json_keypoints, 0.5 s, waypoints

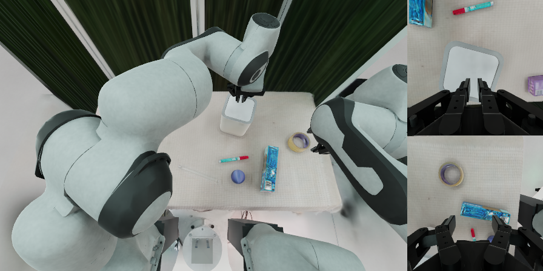R 351 -374 279, 0 0 -100, -100 0 0, 60. L 538 -138 248, 0 0 -100, 3 100 0, 14. Camera 109 2 873, 39 1 -92, 3 -100 0
{"right": {"points": [351.4, -374.5, 399.0, 391.3, -374.1, 279.0, 311.4, -374.1, 279.0]}, "left": {"points": [537.3, -137.1, 368.5, 538.3, -120.7, 248.4, 537.5, -154.4, 248.5]}}

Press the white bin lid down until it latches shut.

{"right": {"points": [351.2, -374.7, 399.1, 391.3, -374.2, 279.1, 311.0, -374.3, 279.1]}, "left": {"points": [550.8, -138.2, 402.4, 551.8, -87.4, 282.4, 549.2, -189.3, 282.5]}}
